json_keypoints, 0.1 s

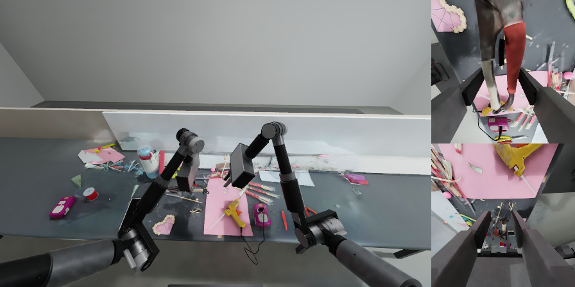R 522 -46 187, 2 42 -91, -100 4 0, 26. L 536 107 125, -1 0 -100, 99 -17 -1, 42. Base. Camera 139 1 711, 77 0 -63, 0 -100 0
{"right": {"points": [520.2, -96.5, 295.8, 544.9, -46.6, 187.0, 499.2, -44.7, 187.1]}, "left": {"points": [538.2, 107.1, 244.7, 567.1, 101.9, 124.3, 505.9, 112.2, 125.2]}, "base": [0.0, 0.0, 0.000]}

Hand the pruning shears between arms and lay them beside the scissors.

{"right": {"points": [520.3, -96.4, 295.8, 544.8, -46.5, 187.0, 499.2, -44.8, 187.1]}, "left": {"points": [531.1, 70.4, 251.6, 540.5, 69.2, 131.6, 520.5, 70.9, 131.7]}}
